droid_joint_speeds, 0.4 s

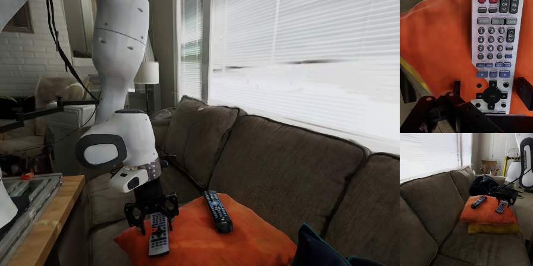R joints 14 41 0 -154 13 204 95, 368 48 192, 15 -5 -99, 99 -4 15, 70. Camera 358 -466 622, 23 93 -27, 97 -24 2

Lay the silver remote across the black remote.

[-0.01, 0.00, 0.01, 0.00, 0.00, 0.00, 0.00, 0.65]
